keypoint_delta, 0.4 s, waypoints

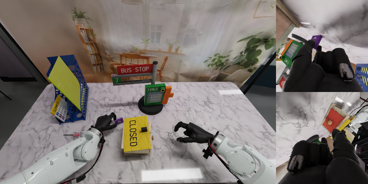R 194 579 250, -97 24 -3, -1 -17 -98, 37, tips 13 -113 201, 16 -163 199, -3 -121 122, 12 -123 89, 27 -118 103. L -138 667 372, 78 53 33, -41 4 91, 19, tips -9 125 213, -17 150 198, -22 118 121, -8 119 114, 8 117 107. Camera 704, 0 73 68, 100 0 0

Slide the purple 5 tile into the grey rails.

R500500500500501505500499496t501500500i500501500 L513514507499499504502499496t500500500i500499500m500500500
